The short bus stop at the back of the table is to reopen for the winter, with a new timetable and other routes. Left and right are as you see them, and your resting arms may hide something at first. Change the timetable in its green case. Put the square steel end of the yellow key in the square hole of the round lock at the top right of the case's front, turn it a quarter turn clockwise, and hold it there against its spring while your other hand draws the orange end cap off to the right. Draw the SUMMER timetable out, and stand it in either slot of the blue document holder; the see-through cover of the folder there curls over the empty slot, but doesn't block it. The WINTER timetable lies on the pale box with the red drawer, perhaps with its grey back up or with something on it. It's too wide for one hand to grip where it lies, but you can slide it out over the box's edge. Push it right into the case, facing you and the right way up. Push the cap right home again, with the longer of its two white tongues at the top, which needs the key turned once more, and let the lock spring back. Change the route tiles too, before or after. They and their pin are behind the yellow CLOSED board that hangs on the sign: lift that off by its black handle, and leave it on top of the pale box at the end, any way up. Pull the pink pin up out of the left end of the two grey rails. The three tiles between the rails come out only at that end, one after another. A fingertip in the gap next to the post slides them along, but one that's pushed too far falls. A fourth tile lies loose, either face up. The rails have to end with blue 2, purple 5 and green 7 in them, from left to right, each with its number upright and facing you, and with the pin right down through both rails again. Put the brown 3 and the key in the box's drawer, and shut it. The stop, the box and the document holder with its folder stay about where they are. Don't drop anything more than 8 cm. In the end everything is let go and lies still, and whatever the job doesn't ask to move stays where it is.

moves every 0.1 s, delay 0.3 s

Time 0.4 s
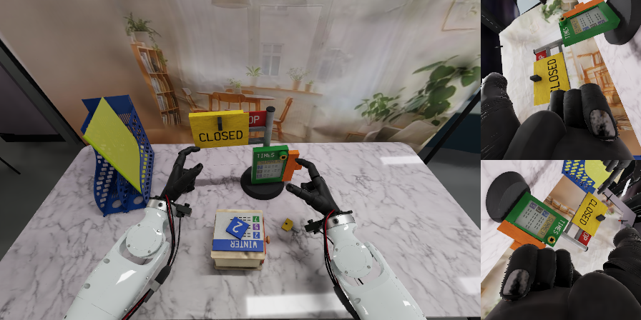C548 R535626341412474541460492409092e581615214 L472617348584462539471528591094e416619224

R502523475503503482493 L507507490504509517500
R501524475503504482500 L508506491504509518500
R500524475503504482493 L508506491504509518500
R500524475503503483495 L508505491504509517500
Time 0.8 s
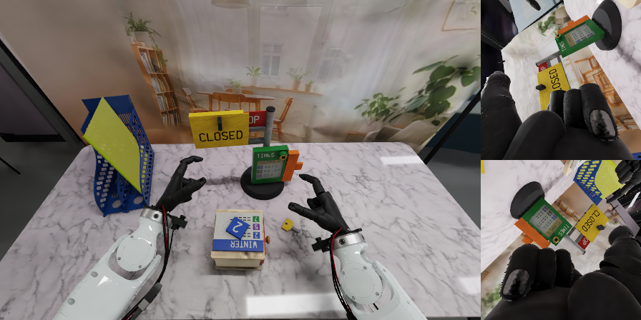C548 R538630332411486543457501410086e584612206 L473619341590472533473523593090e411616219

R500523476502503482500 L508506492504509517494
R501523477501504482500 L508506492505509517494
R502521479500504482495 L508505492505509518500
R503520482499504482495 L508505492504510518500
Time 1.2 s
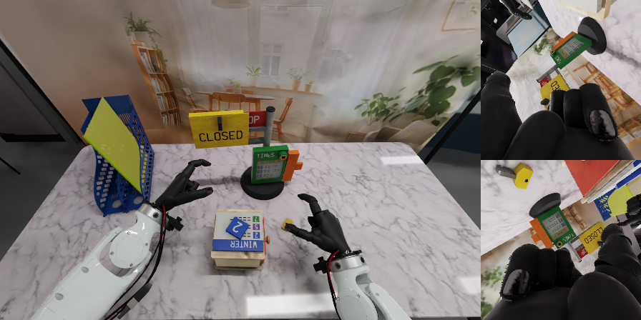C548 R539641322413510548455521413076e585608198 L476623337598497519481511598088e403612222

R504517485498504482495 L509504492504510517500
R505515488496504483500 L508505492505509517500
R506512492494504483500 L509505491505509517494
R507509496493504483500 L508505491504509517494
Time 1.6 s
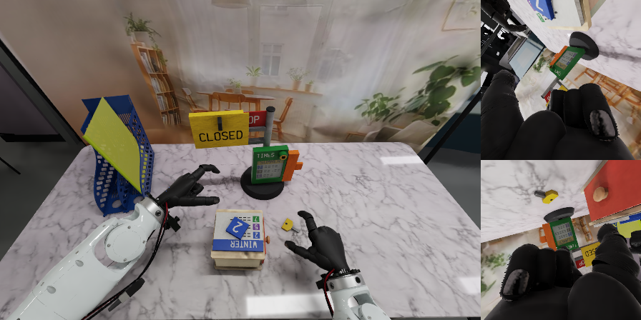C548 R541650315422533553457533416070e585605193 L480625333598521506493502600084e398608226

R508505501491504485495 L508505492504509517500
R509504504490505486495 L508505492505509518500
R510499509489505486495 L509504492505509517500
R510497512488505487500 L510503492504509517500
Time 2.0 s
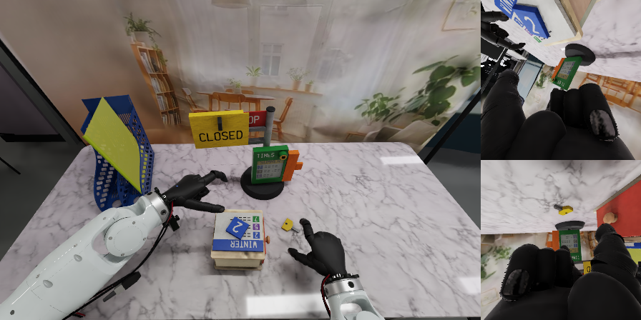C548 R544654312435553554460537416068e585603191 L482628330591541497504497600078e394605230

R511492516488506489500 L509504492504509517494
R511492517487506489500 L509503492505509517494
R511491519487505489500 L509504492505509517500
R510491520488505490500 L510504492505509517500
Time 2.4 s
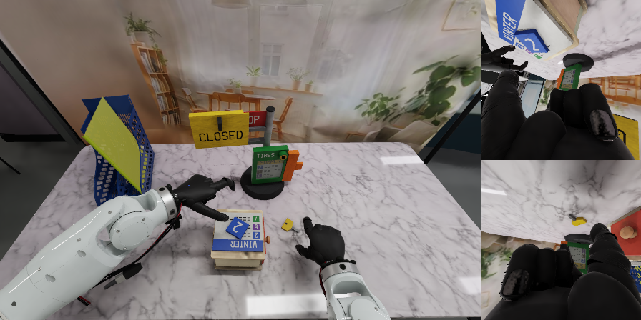C548 R550657315455577546460528413060e588604196 L486631326574566489520495598076e393603236

R511491521488506490500 L511504492505509516500
R511492520487506489500 L511503492504509516500
R511493520487506489500 L511504491504510517494
R511494520487506489500 L512503492505510517494
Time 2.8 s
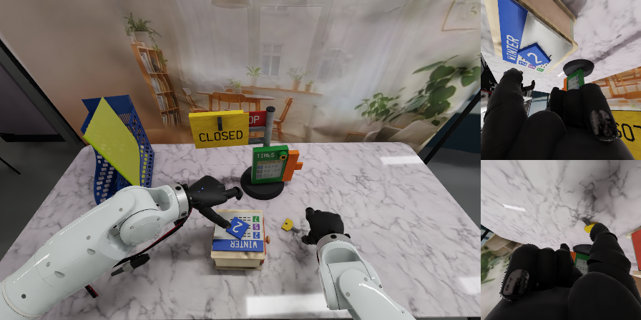C548 R555656321472591531456517412060e589609209 L489634323554583485533496594072e393602243

R510494520487505490500 L511502492504509514500
R509495518489504491500 L510501493503507511500
R507495514492504493500 L507501496503505509500
R505497510493503495500 L505501497502504506500
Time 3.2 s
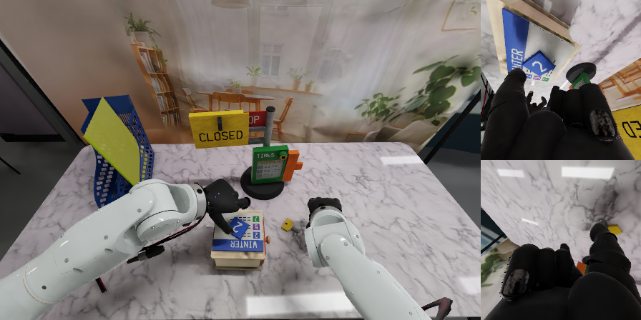C548 R560654326488598516451508413060e587614224 L491637320532593484543500590066e397602250

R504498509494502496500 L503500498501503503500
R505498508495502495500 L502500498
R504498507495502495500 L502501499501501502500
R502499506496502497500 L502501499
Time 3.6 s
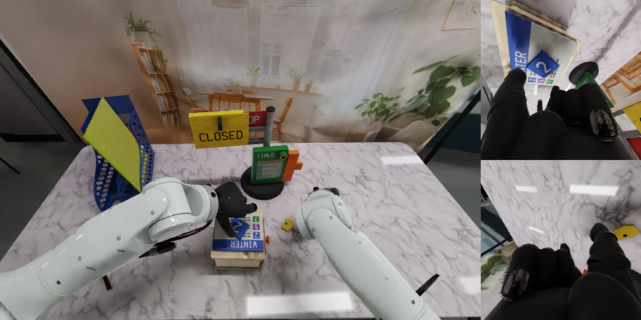C548 R564653332500600502446501416060e583615238 L494637318519597485550504587066e400602255

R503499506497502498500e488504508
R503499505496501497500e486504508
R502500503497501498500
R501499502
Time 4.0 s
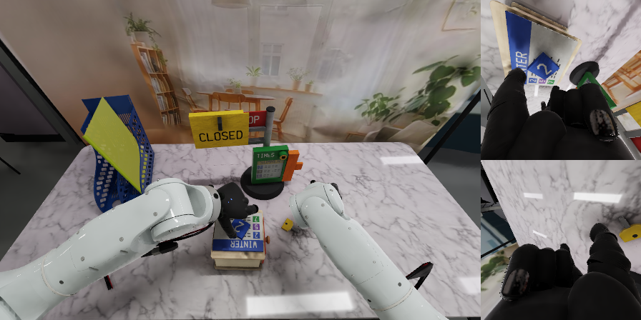C548 R565652334505600496444500417060e581615243 L495638318517598486551504586066e401602256

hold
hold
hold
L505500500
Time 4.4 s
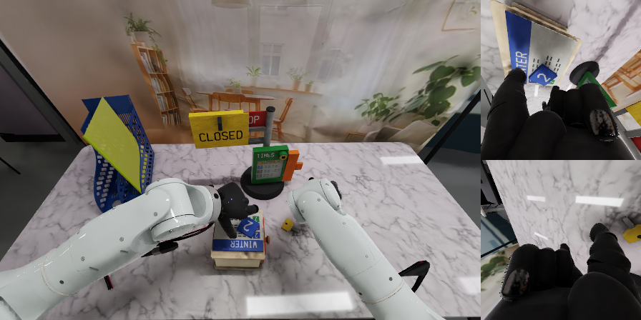C548 R566652335508599493443498418060e578616245 L495638318516598486551504586066e401602256

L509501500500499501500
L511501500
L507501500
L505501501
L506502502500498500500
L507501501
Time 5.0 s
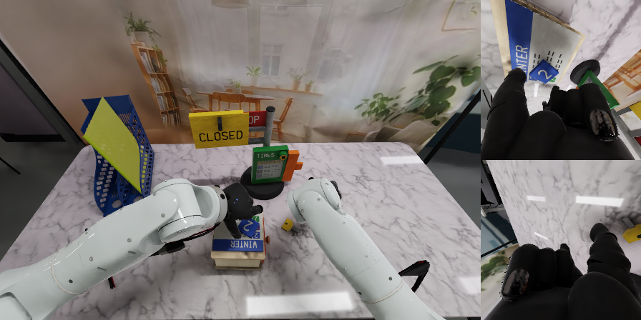C548 R566652335508599493443498418060e577616245 L498638317516598486550504586065e404603257

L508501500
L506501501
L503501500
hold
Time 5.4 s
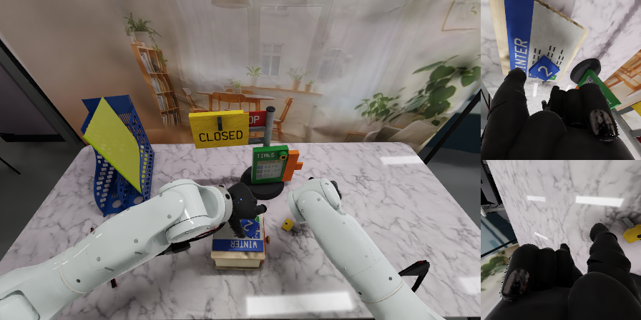C548 R566652335508599493443498418060e577616245 L500638318516598486549504587065e406604258

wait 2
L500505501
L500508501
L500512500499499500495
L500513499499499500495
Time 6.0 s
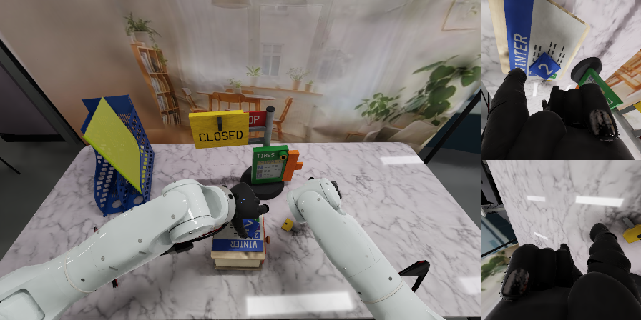C548 R566652335508599493443498418060e577616245 L501638318516598487549504587065e407605259

L500512499
L501508499
L501507499
L501508499
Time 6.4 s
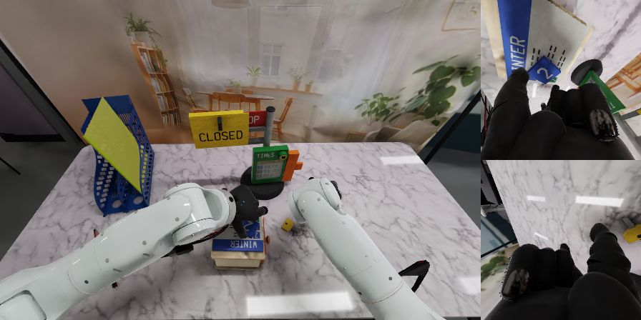C548 R566652335508599493443498418060e577616245 L501642319516598487548504588061e407605258

L500507499
L500505499499500500491
L500504500500500500491
L500504500500500500492
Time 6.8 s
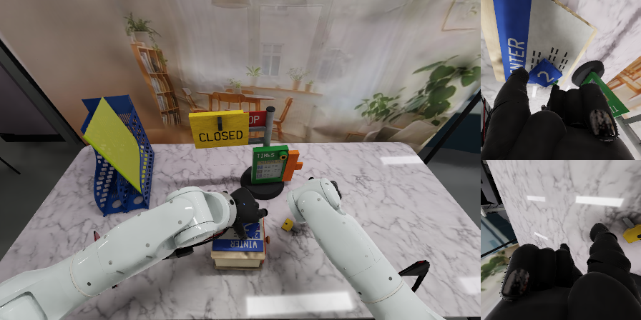C548 R566652335508599493443498418060e577616245 L502645318516598486548504588061e407606257

L500504499
L500503499
L500502499
L500502499499500500460
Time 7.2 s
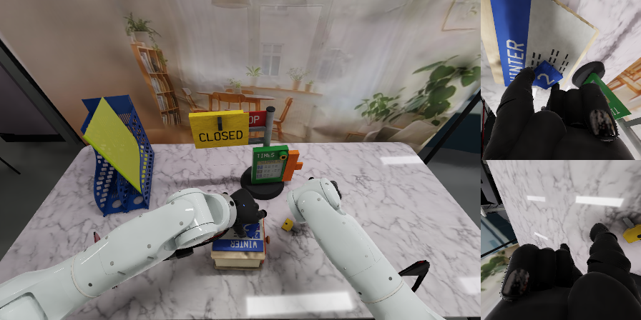C548 R566652335508599493443498418060e577616245 L501646319516598486548504588048e407606257

L500502499499500500460
L500502499500500500460
L499502499500500500460
L499502499499500500460
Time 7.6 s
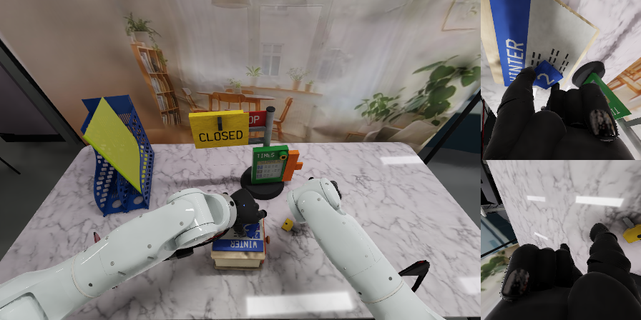C548 R566652335508599493443498418060e577616245 L502646319516598486548504588047e407606257

L499502499
L499502499
L499502499
L499502499
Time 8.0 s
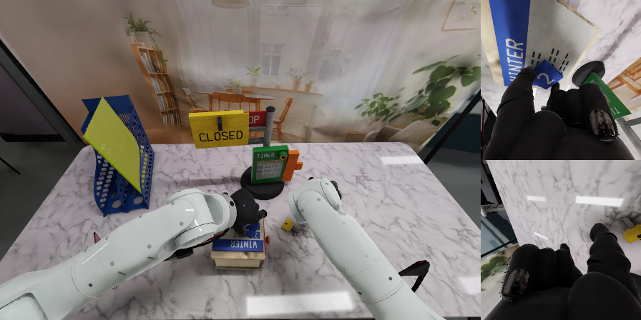C548 R566652335508599493443498418060e577616245 L502646319516598487548504588047e407606257

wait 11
L500502499500500500514
L500502499500500500507
L499502499500500500506
L500501500
L500499500
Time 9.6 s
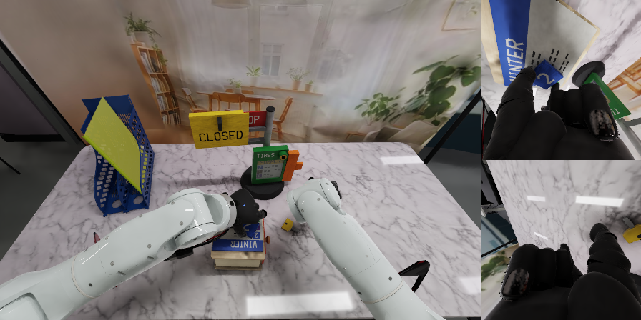C548 R566652335508599493443498418060e577616245 L502646319517598486548504588047e407606257

hold
L500500500
L500502500
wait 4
L500501500500500501460
L500501500500500501460
L500501500500500500460
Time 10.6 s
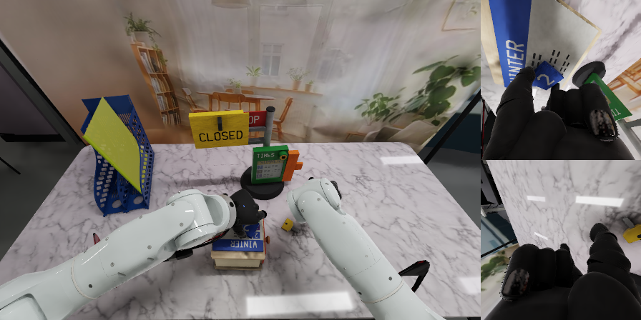C548 R566652335508599493443498418060e577616245 L502647318517598486548504588048e407606256

L499501500499500500460
L499501500499500500460
hold
hold
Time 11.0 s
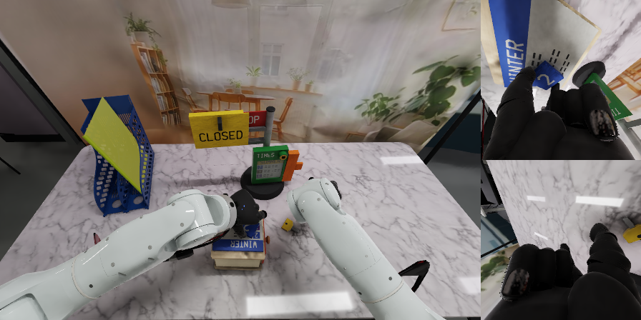C548 R566652335508599493443498418060e577616245 L502647318516598487548504588047e407606256

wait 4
L498495500
L496488500
R497504498501499502500 L487478501
R495508496503498503500 L481468504502499499490
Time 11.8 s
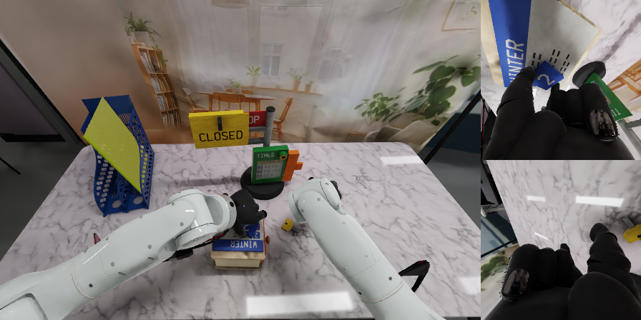C548 R566652335508599493443498418060e578616245 L502647318517598486548505588047e407606256

R495508496502499502500e494506487 L484472506503498499490
R492512493503498503500e492507482 L478484505503497498490
R485517492505496506500 L470492503502497497490
R483522488505496507500 L461496504501496498490
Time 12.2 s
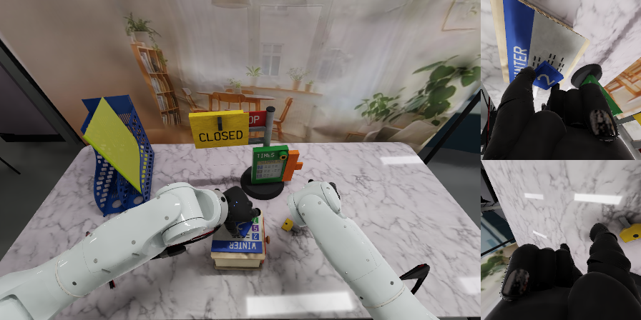C548 R565653335506600495445499417060e578616243 L497642317516597484548507588047e404604256

R490513492503498504500 L476497503501497499490
R483506495499501500500 L476497503502497499490
R471502500497502497500 L472497502502497497490
R461502502496502497500 L461499503501495498490
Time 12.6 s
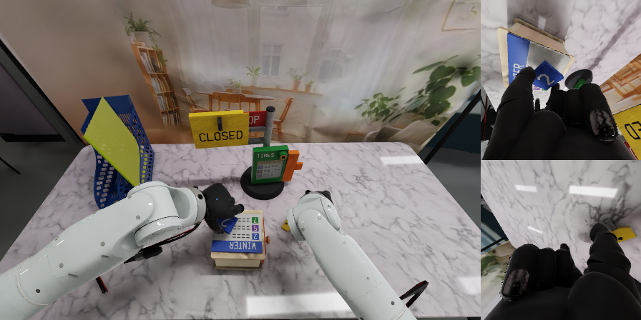C548 R560660332499600501448500414060e575619236 L485639318519597486544505590047e394599250

R476501502498501498500 L475499502501497499490
R481504503498501498500 L477501503502498500490
R482509503496502496500e472503509 L473503503502497499490
R475511504496502496500e465503511 L464507504501496499490
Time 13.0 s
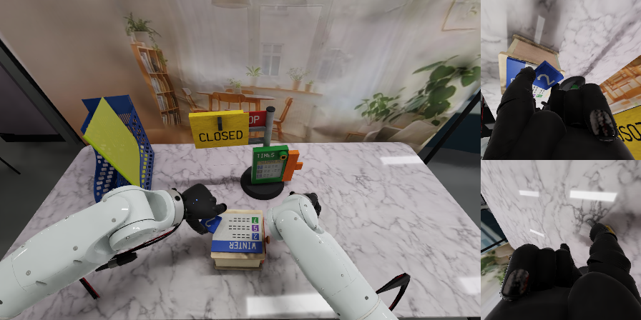C548 R550661331502600497446499416060e568620239 L473639318522597487539503592047e386594243

R484508501497502498500 L476504503
R494507500 L477507504500498501490
R497508500 L476511505501497500490
R496510500e488502495 L468516507501496501490
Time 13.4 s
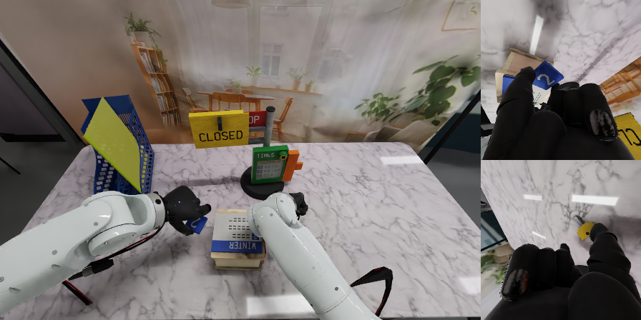C548 R543664332507600493444498417060e558621243 L463642318523597489536502593047e381588237

R497507500e487502493 L479509504
R499505498 L481510505500498501490
R501502499 L479515507501498500490
L472521508500497501490
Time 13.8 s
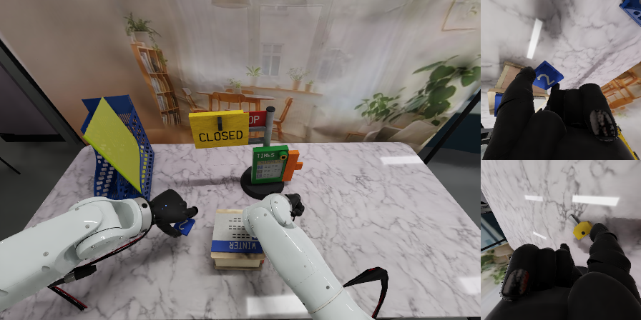C548 R541666333508599493443499418060e555621243 L453648319522597490532503595047e378584234

L483513505
Re492501494 L484512505500498501490
Re490501494 L480516506501498501490
L474523507500497502490
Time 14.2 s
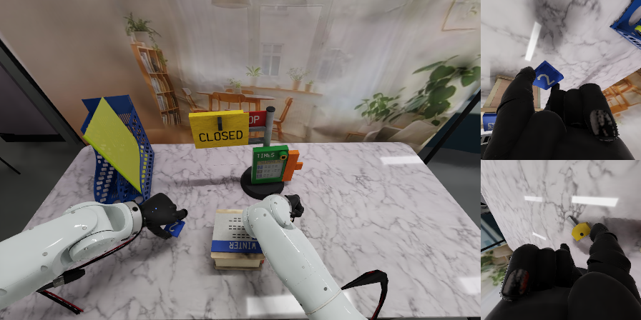C548 R541667333508599493443498418060e553621242 L444655321522597489529504596047e377582232

L485513504
L489512504501498500490
L488513506
Re490501495 L487514504500498500490
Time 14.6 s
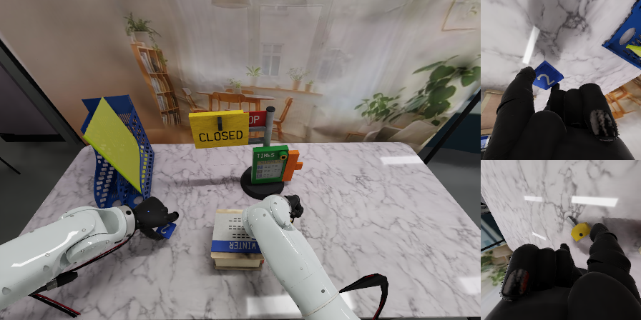C548 R541667332507599493443498418060e551622241 L435662322519598489526505596047e377583232

Re489501494 L493512504
L498511504
L501507503
L502505503
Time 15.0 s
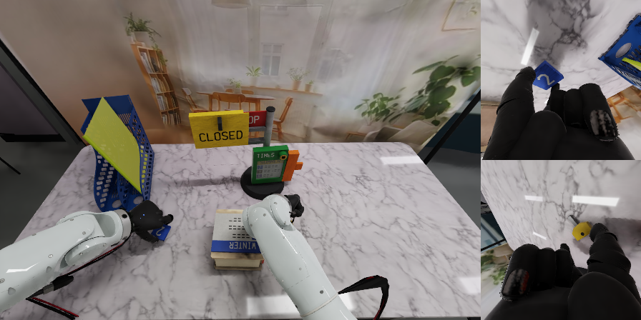C548 R541667333508599493443499418060e550622240 L430668323519598490523506597047e378584232

L503505503
L503505503
Re491500495 L504503503
Re491500495 L503503503
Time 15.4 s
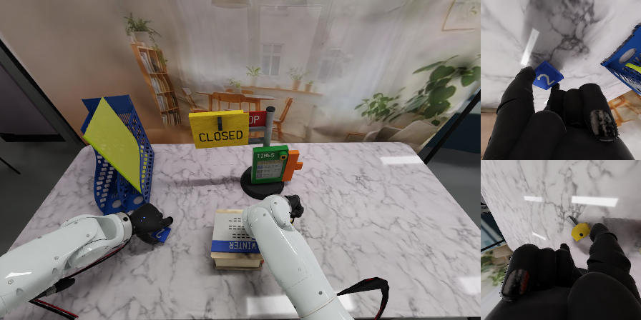C548 R541667333508599493443498418060e549622240 L428673323519598490523506597047e379586232

L503503504
L503504504
L504501504
L503500503
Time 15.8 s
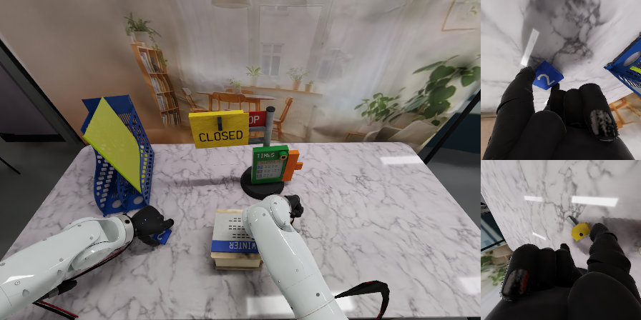C548 R541667333507599493443498418060e547622239 L428676323519598490523506597047e380588232

L502499502
L502499502
L502499502
L502499502
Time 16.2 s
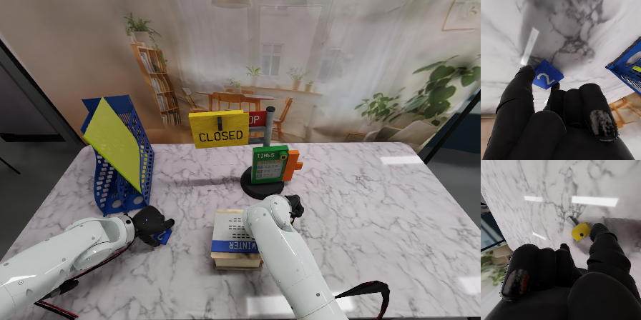C548 R541667333508599493443498418060e547622239 L429676323520598490524505597046e381589232

L502499502
L502499502
L502499502
L502499502
L502499502
L502499502
L502499502
L502499502
L502499502
R500503500 L502499501
R500506500 L501499501
R501512500 L501498500500500500509
R501515501 L500497500
R501514500 L500497499501500500514
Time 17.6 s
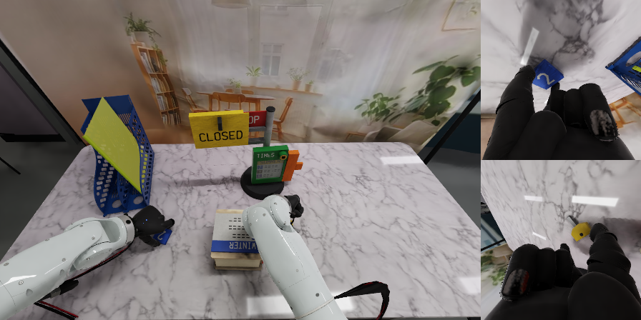C548 R541667333508599493443498418059e547622238 L429676323520598490523505597046e381589232

R500510500 L501497500501500500512
R499506501500500500489 L502498501501500500505
R499504501500500500489 L503498502
R500503501500500501491 L503492502
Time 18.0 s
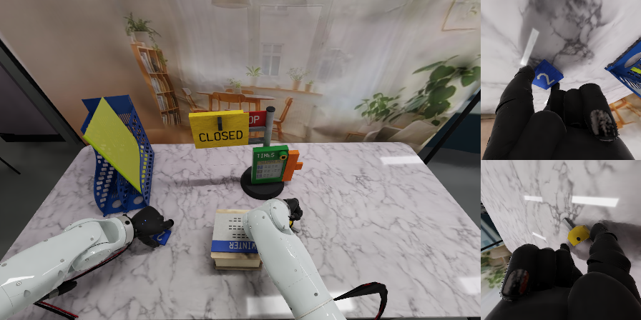C548 R541673333508599493443498418059e547622238 L428676323519598490523505597048e380588232

R500504501 L503487502
R501502501 L503481503501501499508
L502479505501500499507
L502481504
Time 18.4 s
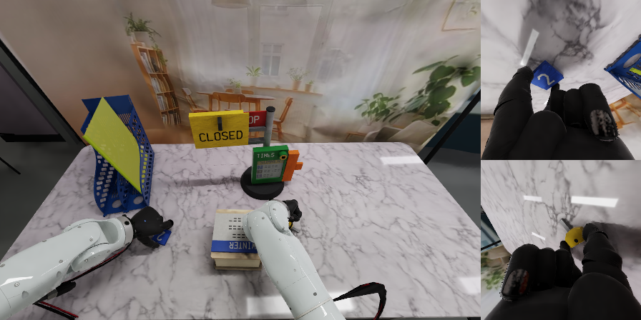C548 R541674333508599492444498417046e546622238 L428676322519598490523506597051e380588232

L503484504
L502486504
L502489504
R500501500500500500460 L502489504
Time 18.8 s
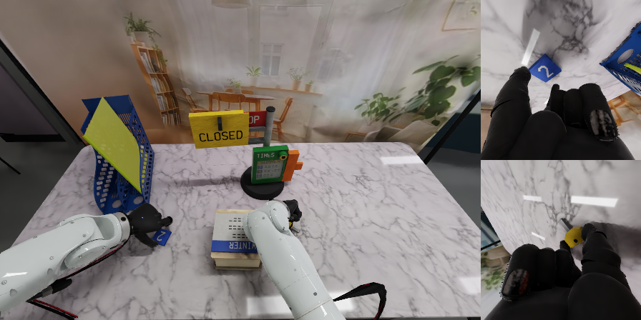C548 R541675333507599492444498417044e546622238 L428670322519597489523506597057e378584231

R500501500500500500460 L502489504
R500500500500500500463 L502487505
R500500500500500500463 L502488504
R500500500500500500463 L503491504
